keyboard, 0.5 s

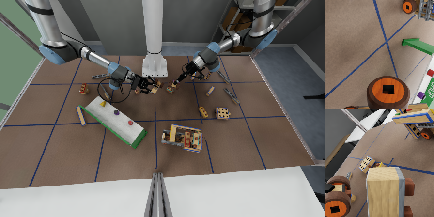R -27 616 438, 87 47 -17, -48 67 -57, 44. L 118 569 466, -69 62 -38, -22 -67 -71, 31. Camera 809, 4 91 42, 100 -5 0

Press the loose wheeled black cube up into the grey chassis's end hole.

R> d28 f8 w1 k1 q1 l3 x40 L> d9 r12 w7 e1 j4 x31
